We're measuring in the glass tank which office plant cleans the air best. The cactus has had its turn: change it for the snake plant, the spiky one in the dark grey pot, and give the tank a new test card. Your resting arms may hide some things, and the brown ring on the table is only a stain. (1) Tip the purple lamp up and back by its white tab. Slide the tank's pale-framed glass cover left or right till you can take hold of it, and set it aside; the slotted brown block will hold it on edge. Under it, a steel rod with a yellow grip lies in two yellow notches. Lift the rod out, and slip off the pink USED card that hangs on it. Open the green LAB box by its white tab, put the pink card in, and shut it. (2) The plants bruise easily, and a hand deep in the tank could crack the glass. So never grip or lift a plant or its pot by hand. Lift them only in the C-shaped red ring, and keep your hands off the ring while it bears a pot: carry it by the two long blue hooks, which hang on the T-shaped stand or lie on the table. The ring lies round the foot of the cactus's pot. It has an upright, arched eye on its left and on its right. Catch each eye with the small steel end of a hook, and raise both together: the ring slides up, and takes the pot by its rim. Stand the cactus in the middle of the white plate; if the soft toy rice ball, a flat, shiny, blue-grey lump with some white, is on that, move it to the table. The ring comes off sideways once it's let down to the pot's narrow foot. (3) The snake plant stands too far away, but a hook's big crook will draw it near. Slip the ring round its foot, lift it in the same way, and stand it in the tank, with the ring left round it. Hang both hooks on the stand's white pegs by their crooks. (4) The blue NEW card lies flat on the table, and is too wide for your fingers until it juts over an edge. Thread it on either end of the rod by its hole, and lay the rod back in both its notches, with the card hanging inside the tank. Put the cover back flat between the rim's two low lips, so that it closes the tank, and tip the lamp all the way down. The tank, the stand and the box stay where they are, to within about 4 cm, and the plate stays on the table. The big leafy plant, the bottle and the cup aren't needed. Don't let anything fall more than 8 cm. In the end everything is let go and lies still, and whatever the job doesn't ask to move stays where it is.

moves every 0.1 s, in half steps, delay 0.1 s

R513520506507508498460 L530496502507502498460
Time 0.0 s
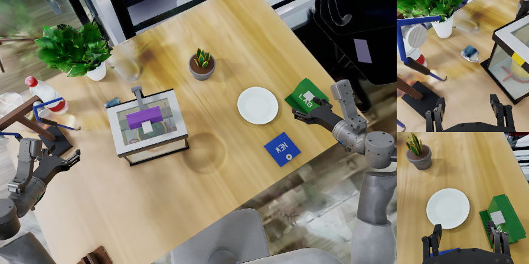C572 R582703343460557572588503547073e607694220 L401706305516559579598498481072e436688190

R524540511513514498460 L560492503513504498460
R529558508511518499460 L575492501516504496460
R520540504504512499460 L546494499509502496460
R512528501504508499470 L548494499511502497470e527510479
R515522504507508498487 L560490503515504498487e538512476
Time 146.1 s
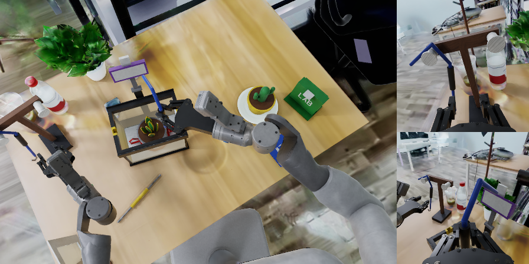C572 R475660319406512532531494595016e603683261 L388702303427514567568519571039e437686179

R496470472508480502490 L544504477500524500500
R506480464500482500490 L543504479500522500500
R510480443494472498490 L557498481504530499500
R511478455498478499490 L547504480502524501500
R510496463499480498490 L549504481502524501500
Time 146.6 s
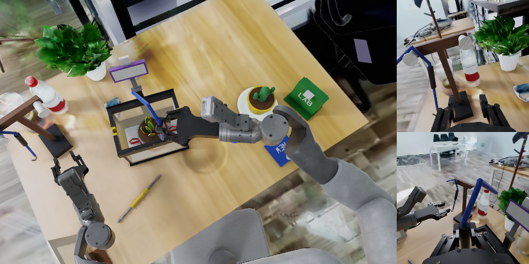C572 R476653307401511509508493599016e607678265 L402702298448512584585516550039e434675164

R509514453495474495490 L565500483504530499500
R507516467497480495490 L551502483502524501500e501472469
R502536480501482498490e498500499 L550502485502524501500
R497558480501478498490e494504500 L563498485504528499500
R496556486499484496490 L552500486502524501500
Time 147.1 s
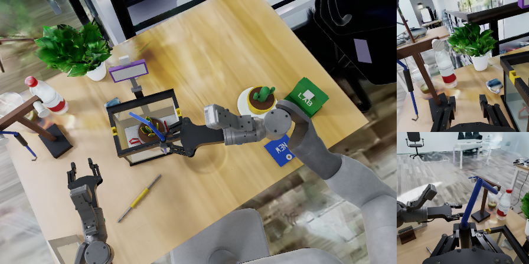C572 R478658298401513489488493599016e609676267 L417702294469509595594514530039e432667156

R495556488501484496490 L551500488502524501500
R494562486502478499490 L563498489504530499500
R494560492501482496490 L555500489502526501500
R495544495501488496490 L554502486502524501500
R495534495501490498490 L566500486504528499500e495488495
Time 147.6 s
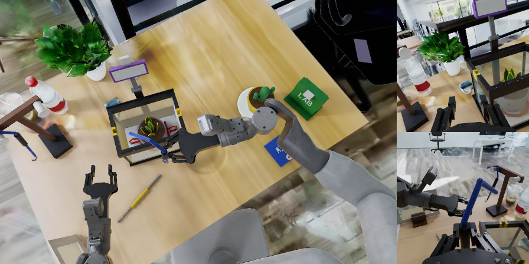C572 R477673294405516474472493596016e606676268 L432702292492507599599513507039e429661154

R497530495501492498490 L555504489502524499500e497492497
R497528495502492499490 L554504486502522501500
R496530493502490499490 L565500483502526499500
R495530495501490498490 L563502483501524498500
R495528495501490498490 L561500482501524498500
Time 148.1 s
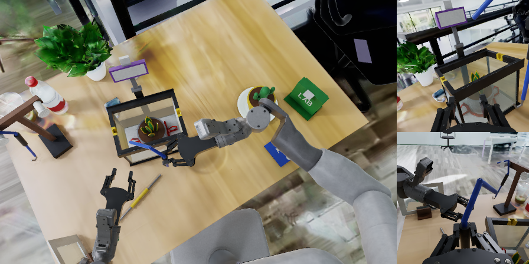C572 R476680292407517466465493593016e603676269 L448702288515504599598512485039e427658153

R497530495501490498490 L570498482501526498500
R497528495500492500490 L565498483501522498500
R496518499 L541498489501514498500e501500498
R497514497502496499490 L534498489501512498500
R497516495502494499490 L534496491501510498500
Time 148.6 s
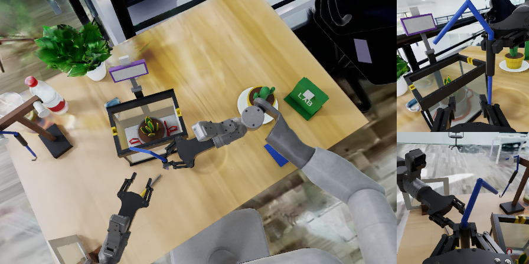C572 R476686291410517461459492591016e600676270 L461702284532503595594511468039e425656154

R497514497501494498490 L534496491501510498500
R499512498 L529498492501510498500
R499508498500496500490 L524498495500508500500
R499508498e501488513 L520496497500506500500
R498508499e502486513 L518496497502506501500
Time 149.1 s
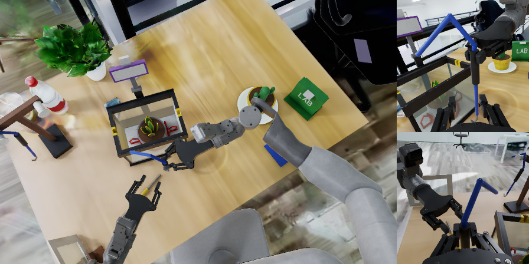C572 R476689290411518457455493589016e599676271 L468702282539503592592509461039e425655155

R499508502502498499490 L516498496502506501500
R499506502 L515496498500506500500
R498504499 L513498498500506500500
R499504498 L511498499
R499504498 L506498500
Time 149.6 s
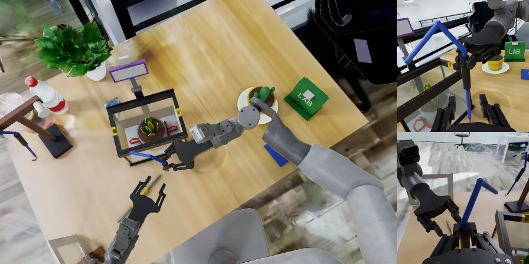C572 R476690290412518457455492589016e599674273 L472701281543503590590509457039e424655155

Re500492508
Re500492508
hold
hold
hold
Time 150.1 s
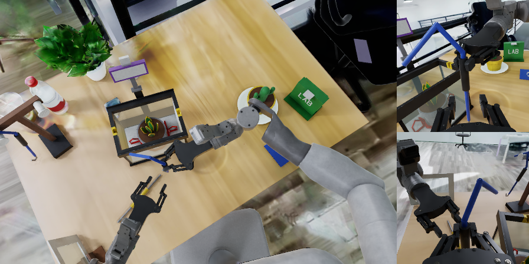C572 R475690290412518456454492589016e599674273 L472701281544503590589509456039e424656156

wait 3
L507500521501498498500
L513500535501498496500
L514500537501498496500
L509502527
L507502521
L507504519
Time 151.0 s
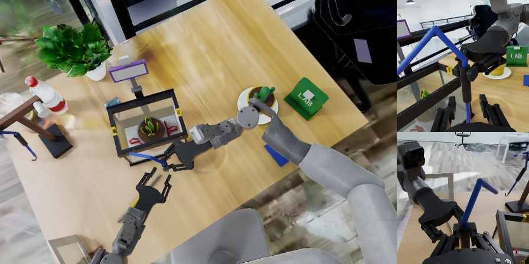C572 R475691290412518456454492589016e599674273 L475701288543501590590508457039e426662159

L506504516
L504502514
L502504513500498500500
L502504513
L502504513
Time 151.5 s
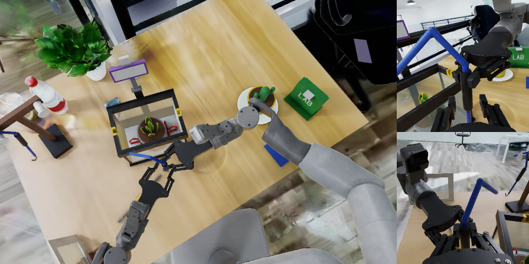C572 R475691290412518456454492589016e599674273 L477701292542501591590508458039e427666161

L503504511
L501504504
L500504500
L498504499
L498504499
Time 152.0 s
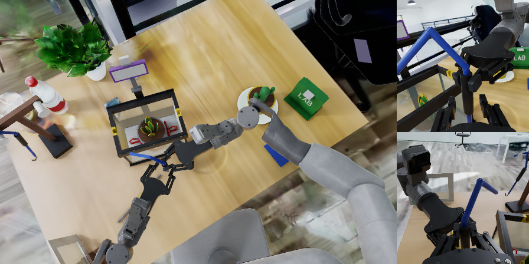C572 R475691290412518456454492589016e599674273 L477701293542501591591508458039e427668162

L498504499
L498504499
L498504499
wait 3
L500502500498500499461
L500502500498500499461
L500498500500500500474
L500498500502500501485
L500498500502500501485
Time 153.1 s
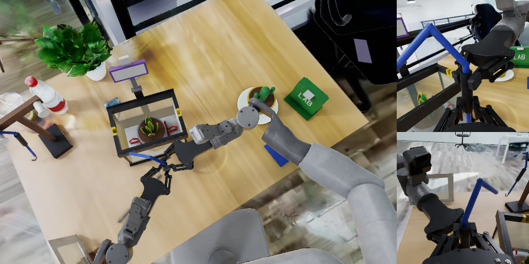C572 R475690290412518456454492589016e599674273 L477702293542502591591507458016e427668162

L500498500500500500485
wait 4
R502500501500498500525
R502500501500498500525
R499500502500500500520
R496498499500500500505
R497498497
R497498497
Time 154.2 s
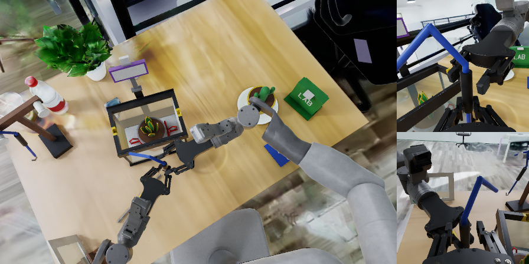C572 R476691290412519456454492588040e599673274 L477701293542502591591507458016e427667162

R497498497
R524492511
R549486524
R550486529
R553496517499506496500
R561504511496510491500
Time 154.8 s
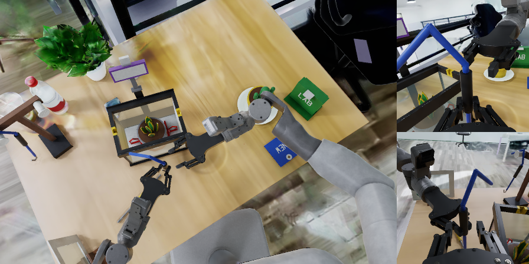C572 R485689295412520456454493589040e605671273 L477701293542502591591507458016e427667162

R569508512493512490500
R567512505493514490500 L469498499499490502490
R568518503492514485500e571474477 L440498499499480504490
R569520499492514485500e570470474 L428500498498478506490
R544514498495510490500 L455500498497486503490
